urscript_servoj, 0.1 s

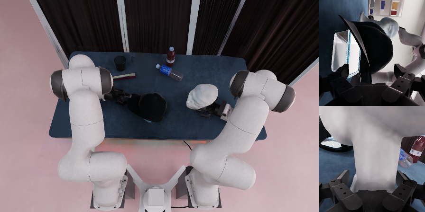R joints -25 40 -9 -132 85 90 129, 456 -274 43, 46 88 -12, 87 -43 24, 85. L joints 2 44 17 -113 -65 71 26, 441 164 98, -25 -97 -5, 5 -7 100, 85. Camera -149 14 1092, 49 -2 -87, 0 -100 3
servoj([-0.4415, 0.7003, -0.1647, -2.2979, 1.4906, 1.5770, 2.2513]) # right
rq_move(0) # right
servoj([0.0424, 0.7704, 0.2989, -1.9782, -1.1351, 1.2458, 0.4476]) # left
rq_move(1) # left

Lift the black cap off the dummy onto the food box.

servoj([-0.4404, 0.6769, -0.1696, -2.3106, 1.4827, 1.5765, 2.2663]) # right
servoj([0.0418, 0.8111, 0.2997, -1.9396, -1.1075, 1.2507, 0.4669]) # left
